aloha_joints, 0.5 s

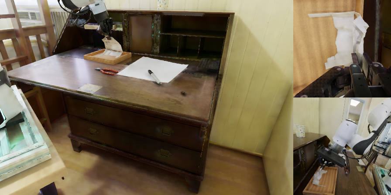R joints -23 23 46 -125 -49 161 131, 581 280 118, 37 15 -92, 85 34 40, 9. Camera 42 -672 302, 58 67 -47, 76 -65 1
[-0.394, 0.396, 0.808, -2.183, -0.847, 2.802, 2.278, 0.10]

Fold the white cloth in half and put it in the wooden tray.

[-0.309, 0.344, 0.659, -2.320, -1.068, 2.958, 2.509, 0.00]
